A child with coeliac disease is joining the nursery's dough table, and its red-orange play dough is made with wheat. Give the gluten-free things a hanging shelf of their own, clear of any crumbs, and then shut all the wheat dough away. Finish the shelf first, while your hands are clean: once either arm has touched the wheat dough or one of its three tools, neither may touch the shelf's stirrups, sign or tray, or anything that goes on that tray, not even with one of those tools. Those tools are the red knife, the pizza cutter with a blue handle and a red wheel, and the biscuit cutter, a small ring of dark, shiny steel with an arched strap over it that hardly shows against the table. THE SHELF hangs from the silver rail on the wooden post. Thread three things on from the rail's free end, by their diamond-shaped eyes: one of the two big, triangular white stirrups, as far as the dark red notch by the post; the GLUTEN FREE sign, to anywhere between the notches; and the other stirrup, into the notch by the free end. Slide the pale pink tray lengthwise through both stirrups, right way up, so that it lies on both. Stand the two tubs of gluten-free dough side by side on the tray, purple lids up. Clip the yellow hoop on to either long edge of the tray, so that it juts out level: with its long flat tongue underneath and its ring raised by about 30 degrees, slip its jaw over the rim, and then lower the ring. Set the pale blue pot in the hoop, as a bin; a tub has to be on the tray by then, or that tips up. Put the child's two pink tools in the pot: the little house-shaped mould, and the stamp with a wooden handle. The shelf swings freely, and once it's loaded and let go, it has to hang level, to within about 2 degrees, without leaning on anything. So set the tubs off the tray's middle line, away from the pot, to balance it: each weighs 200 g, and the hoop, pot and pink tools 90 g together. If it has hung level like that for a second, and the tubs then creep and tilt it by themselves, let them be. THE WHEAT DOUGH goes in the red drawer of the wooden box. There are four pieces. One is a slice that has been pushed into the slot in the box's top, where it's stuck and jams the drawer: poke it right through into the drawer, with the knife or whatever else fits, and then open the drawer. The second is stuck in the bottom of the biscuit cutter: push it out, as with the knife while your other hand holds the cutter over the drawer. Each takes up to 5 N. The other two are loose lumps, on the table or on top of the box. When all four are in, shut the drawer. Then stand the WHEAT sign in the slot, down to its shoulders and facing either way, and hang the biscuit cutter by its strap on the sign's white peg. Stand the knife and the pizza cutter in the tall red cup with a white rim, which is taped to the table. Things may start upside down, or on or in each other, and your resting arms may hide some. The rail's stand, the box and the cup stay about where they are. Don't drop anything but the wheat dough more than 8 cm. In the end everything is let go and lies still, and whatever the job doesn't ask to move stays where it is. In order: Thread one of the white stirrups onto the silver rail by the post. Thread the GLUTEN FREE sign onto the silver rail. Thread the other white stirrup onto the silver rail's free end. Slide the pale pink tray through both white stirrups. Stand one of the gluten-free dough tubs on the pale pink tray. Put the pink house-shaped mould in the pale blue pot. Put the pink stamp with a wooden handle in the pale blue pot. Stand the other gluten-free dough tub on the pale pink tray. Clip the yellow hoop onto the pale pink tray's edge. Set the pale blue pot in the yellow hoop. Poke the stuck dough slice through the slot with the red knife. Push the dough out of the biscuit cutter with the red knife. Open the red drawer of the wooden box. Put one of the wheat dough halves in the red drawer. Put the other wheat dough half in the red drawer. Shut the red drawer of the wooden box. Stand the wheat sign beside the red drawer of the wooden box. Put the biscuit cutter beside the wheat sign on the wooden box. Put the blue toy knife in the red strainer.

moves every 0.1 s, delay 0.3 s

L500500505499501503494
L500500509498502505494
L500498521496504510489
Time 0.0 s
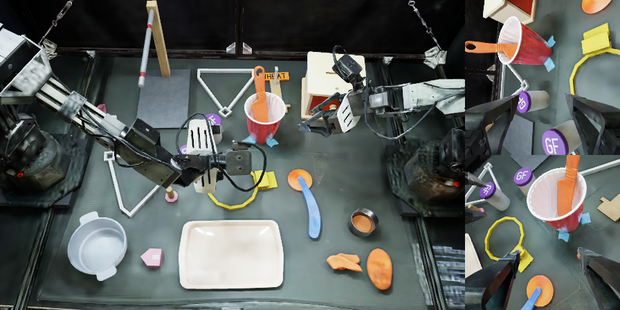C558 R546668379423558526552534578063 L500676366540565565494432573062

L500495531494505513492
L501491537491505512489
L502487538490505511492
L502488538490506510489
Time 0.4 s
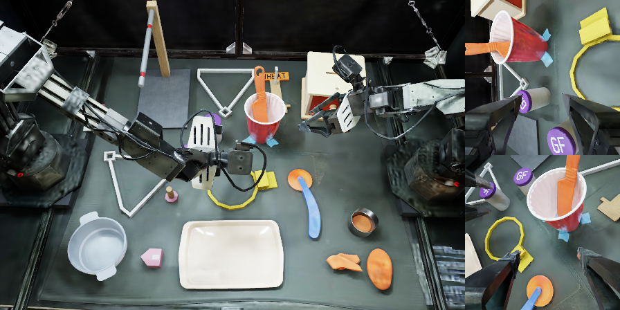C558 R546668379423558526552534578063 L498679371533572561511433574051

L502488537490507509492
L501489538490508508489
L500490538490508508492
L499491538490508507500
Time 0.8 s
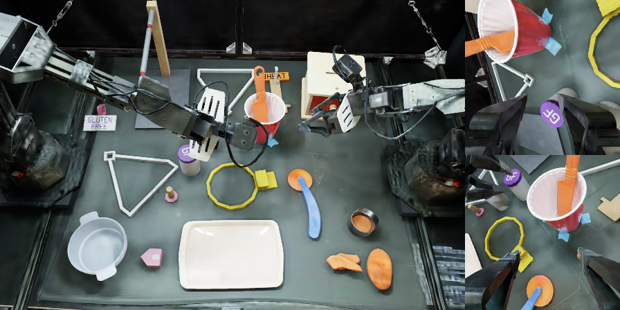C558 R546668379423558526552534578063 L497678385523584550530445578037

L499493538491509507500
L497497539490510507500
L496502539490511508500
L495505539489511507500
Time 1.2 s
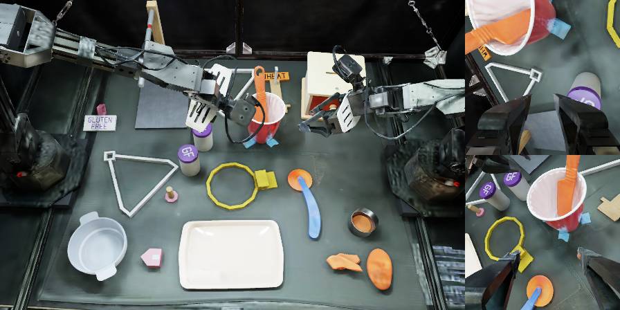C558 R546668379423558526552534578063 L495677398516591537548460578030

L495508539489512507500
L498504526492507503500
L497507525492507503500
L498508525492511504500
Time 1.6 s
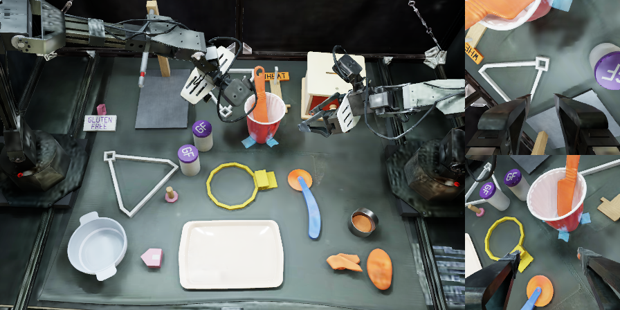C558 R546668379423558526552534578063 L492680411509597523566477572030

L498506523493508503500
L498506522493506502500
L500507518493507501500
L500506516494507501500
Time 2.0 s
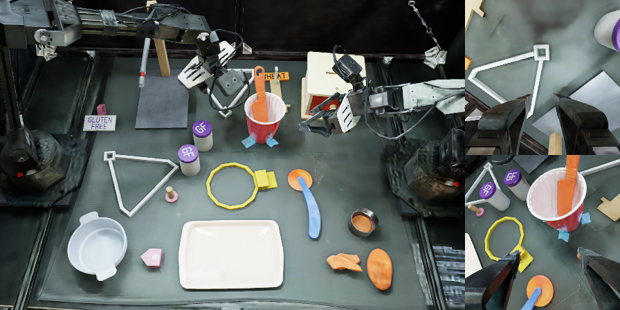C558 R546668379423558526552534578063 L489684420504599513575489565030

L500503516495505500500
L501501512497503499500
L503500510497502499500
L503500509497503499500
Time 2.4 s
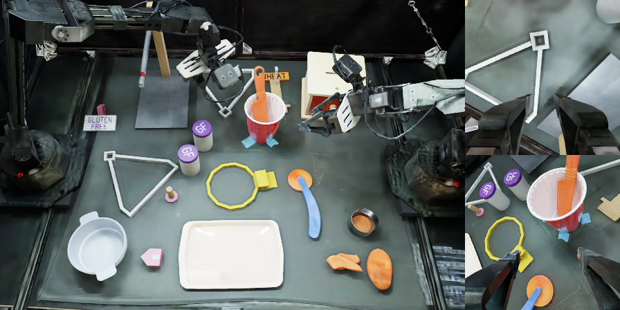C558 R546668379423558526552534578063 L488688425500600505582497557030

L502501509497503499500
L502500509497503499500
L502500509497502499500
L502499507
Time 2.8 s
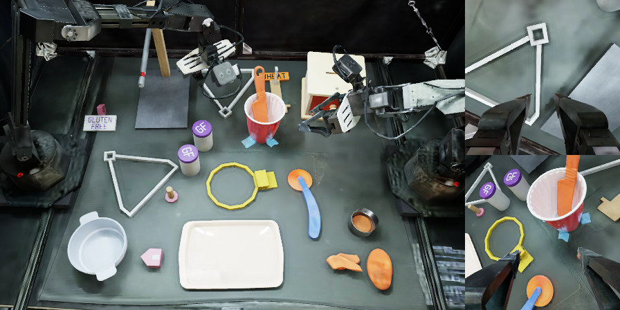C558 R546668379423558526552534578063 L488690427499600502584500554030

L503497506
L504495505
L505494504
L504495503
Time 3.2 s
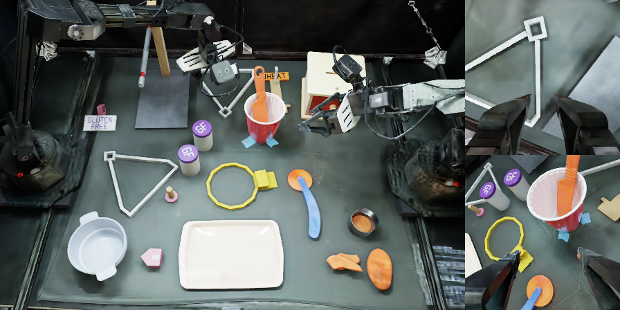C558 R546668379423558526552534578063 L487692429497600499586503552030

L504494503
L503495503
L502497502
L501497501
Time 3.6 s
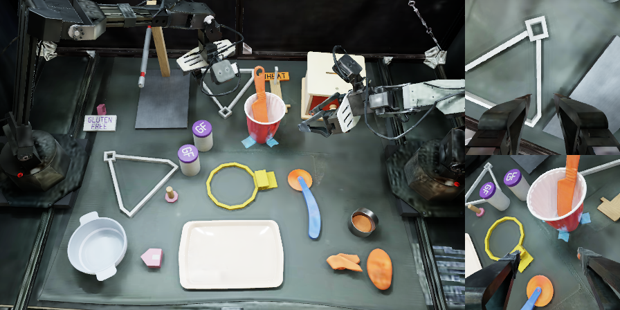C558 R546668379423558526552534578063 L488691429498600499585502552030

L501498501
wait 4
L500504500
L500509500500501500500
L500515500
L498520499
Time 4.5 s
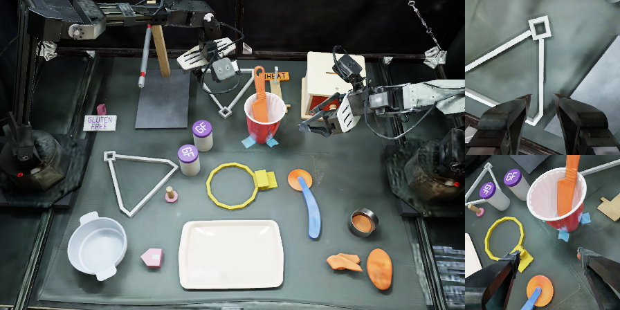C558 R546668379423558526552534578063 L488691429499600499585501552030

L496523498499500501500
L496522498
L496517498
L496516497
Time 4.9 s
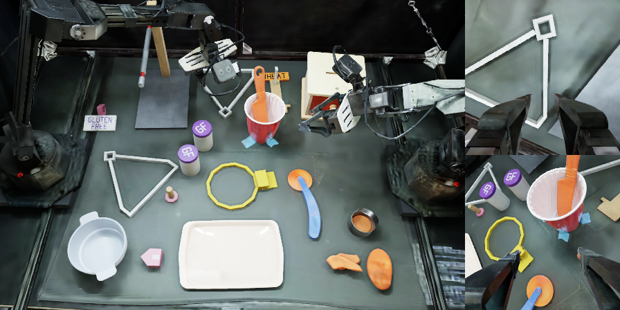C558 R546668379423558526552534578063 L489694430501600500586499551030

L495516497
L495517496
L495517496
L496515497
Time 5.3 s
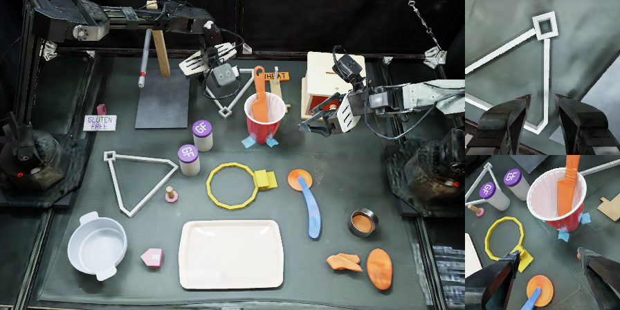C558 R546668379423558526552534578063 L489697430502600500586498551030

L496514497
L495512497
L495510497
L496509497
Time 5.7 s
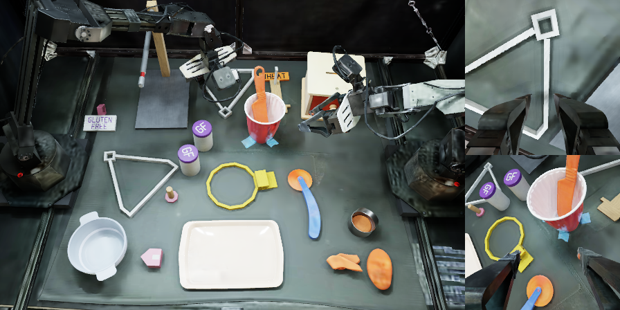C558 R546668379423558526552534578063 L489699431502600500586498551030

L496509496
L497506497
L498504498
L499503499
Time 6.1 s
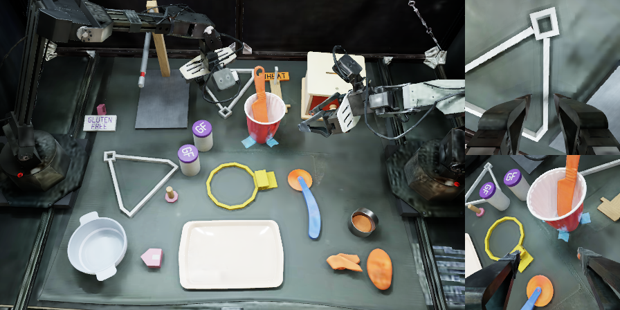C558 R546668379423558526552534578063 L489701430501600499586500551030

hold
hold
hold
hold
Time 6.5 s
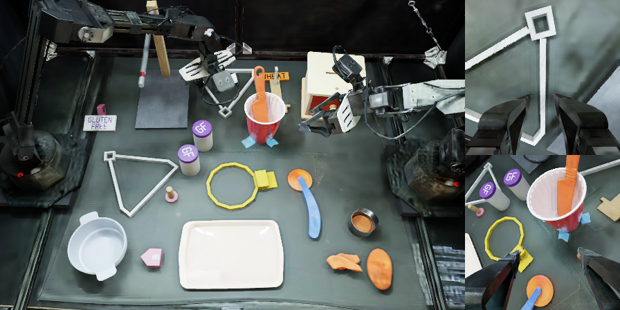C558 R546668379423558526552534578063 L488702430500600499586500551030

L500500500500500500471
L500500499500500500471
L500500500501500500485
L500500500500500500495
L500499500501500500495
